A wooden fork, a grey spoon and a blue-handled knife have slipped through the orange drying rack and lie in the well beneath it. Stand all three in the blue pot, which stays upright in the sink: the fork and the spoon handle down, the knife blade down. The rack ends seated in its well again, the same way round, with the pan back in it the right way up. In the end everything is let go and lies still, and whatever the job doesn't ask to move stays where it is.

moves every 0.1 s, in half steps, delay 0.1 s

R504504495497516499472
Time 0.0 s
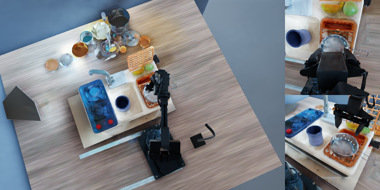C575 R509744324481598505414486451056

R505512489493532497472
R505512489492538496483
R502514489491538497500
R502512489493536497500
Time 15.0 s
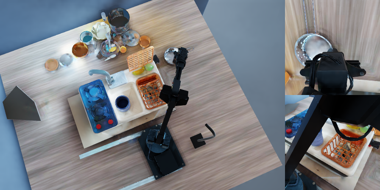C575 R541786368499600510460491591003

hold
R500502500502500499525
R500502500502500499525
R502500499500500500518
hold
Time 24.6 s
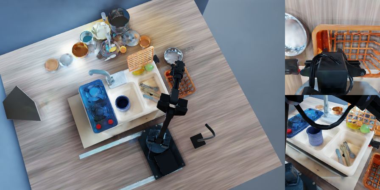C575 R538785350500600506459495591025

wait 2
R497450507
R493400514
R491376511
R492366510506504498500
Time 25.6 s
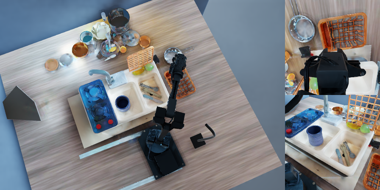C575 R532757343500600505480495598025

R452494443496534501500
R453496445496534501500
R450496444497532499500
R450498444497532499500
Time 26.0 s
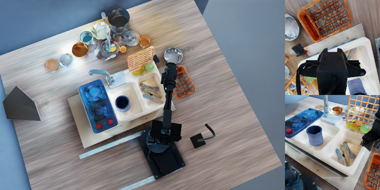C575 R522757331499600500507500600025

R471496467499518498500
R471498467499518498500
R459502453498532501500
R471500467500516500500
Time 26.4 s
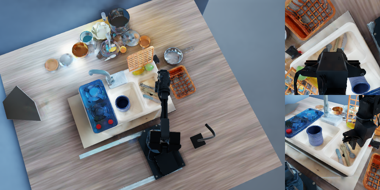C575 R514758323498600498527502596025

R479520476500512500500
R476544471498520501500
R474544469498516501500
R486538483500508500500
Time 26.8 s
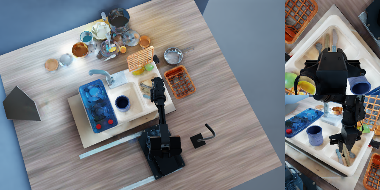C575 R510765317498600497537504593025

R495536496
R499532498
R499528498
R501524497
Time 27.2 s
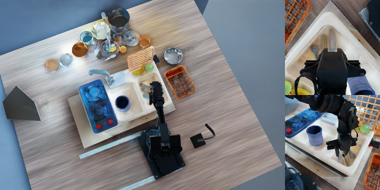C575 R510770317498600499538502592025

R501520497
R499518498
R499516498
R499516498
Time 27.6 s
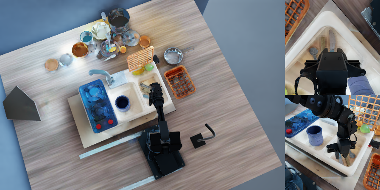C575 R510774317498600499538502592025

R499516498
R499512498
R499506498
hold
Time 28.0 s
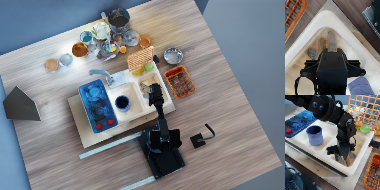C575 R510776317498600499538502592025

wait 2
R494504506498498497500
R493506512497498492500
R496512505
R500516493
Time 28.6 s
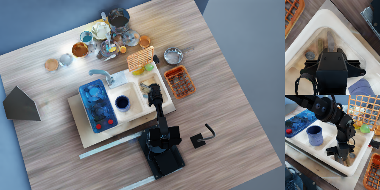C575 R509778316500600496538504592025

R502514496
R504512499
R503508498500498500475
R502504499500498500475
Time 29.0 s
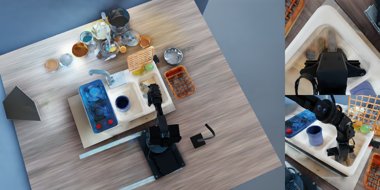C575 R509780317500600498538502592013

R502502499499500498487
R502502499499500498488
R502500499499498498488
R502500499499498498488
R499486506
R501472512
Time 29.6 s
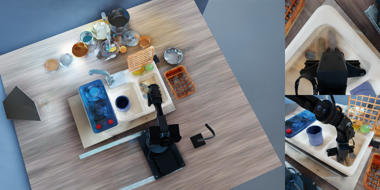C575 R509780317500600498538502593013

R498432508
R496394505
R486382507510496508490
R475388502513490515490
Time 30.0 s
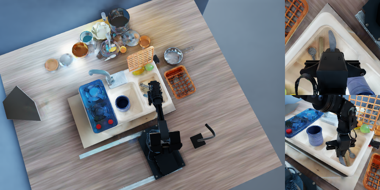C575 R509765316500600494538506592013

R461428492512484525490
R453462488514480532490
R451480485512478533490
R451484487512478533490
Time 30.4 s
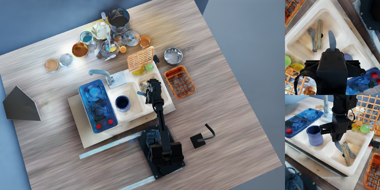C575 R500754315480598501524504597013

R451486487510478532490
R452488486505478533490
R451490487506480534490
R452492489505480533490
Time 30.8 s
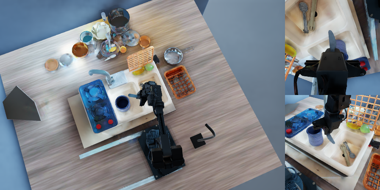C575 R490752313456590500508504600013

R454492485502478532490
R452490482502478535490
R452488482499478534490
R453490483495478532490
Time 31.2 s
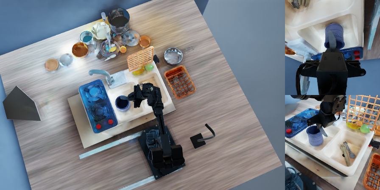C575 R480750310436577496492499600013

R456490484494480531490
R461492485493482526490
R469492487496484522490
R474492491497488517490
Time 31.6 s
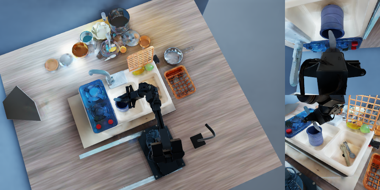C575 R473749309424563485480499598013

R479492495496490512490
R482490495496490512490
R483488497498490511490
R483490497498492511490
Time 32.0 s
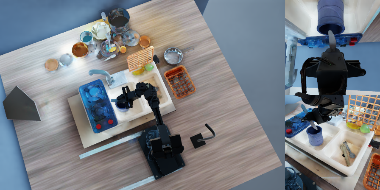C575 R469749307421557478475501597013

R483490497498492511490
R486490497499492510490
R492490498502494506490
R496492501
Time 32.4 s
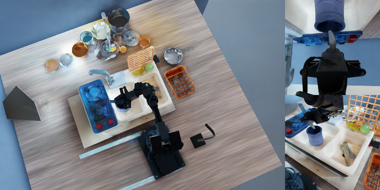C575 R467748306419553475471502596013

R497492499
R497492499
R497492499
R497492499
R497494499
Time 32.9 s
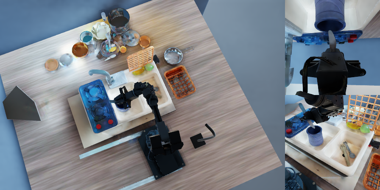C575 R467748306419552474471502596013

R498496501
hold
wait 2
R509526503499502503490
R518552505
